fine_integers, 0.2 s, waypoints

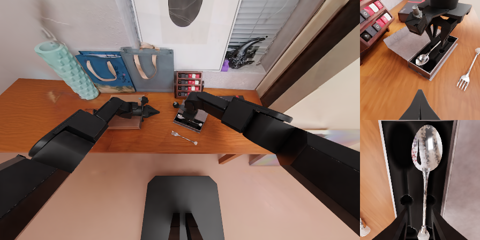R 575 -35 50, -3 -1 -100, 91 -41 -2, 28. L 587 154 104, 19 -89 -40, -98 -21 0, 0. Base. Camera 219 27 650, 50 0 -86, 0 -100 1
57505,-3496,5008,-26342,-17013,505,2838,58659,15368,10429,16912,-13708,11048,0,0,0,0

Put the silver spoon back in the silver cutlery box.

57472,-3301,8360,-26410,-17017,326,4978,58645,15365,10399,16915,-13712,11038,0,-1,1,0
